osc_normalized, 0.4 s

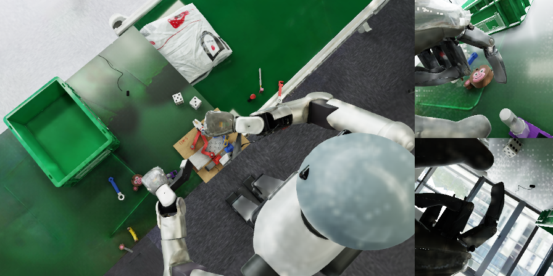R 395 27 224, 44 12 -89, 57 73 37, 16, tips 90 104 104, 39 135 132, 15 103 70, -4 109 76, -20 105 68. L 408 265 77, 1 2 -100, -100 -2 -1, 37, tips 96 -103 96, 41 -149 134, 15 -102 70, -3 -112 70, -17 -107 70. Camera 246 168 1236, 14 -12 -98, -68 -73 -1

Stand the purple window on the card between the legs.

[0.000, 0.000, 0.000, 0.000, 0.000, 0.000, 0.53, 0.000, 0.000, 0.000, 0.000, 0.000, 0.000, 0.000, 0.000, 0.000, 0.000, 0.000, 0.000, 0.000, 0.000, 0.000, -0.008, -0.010, -0.032, -0.015, 0.008, 0.340, -0.26, 0.010, 0.024, 0.001, 0.002, -0.048, 0.004, 0.000, 0.000, 0.000, 0.000, 0.000, 0.000, 0.000, 0.000, 0.000]
